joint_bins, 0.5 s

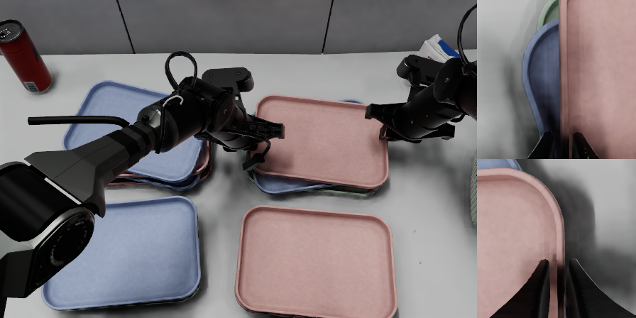R joints -1 118 -82 17 42 -2, 450 -266 53, 30 19 -93, -15 -96 -24, 10. L joints -31 132 -101 -5 41 -26, 437 -27 50, 29 -28 -92, -16 -96 24, 9. Camera 16 -11 724, 50 1 -87, -1 -100 -1

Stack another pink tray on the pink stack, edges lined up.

128 121 124 123 138 134 0 128 122 126 127 136 125 0
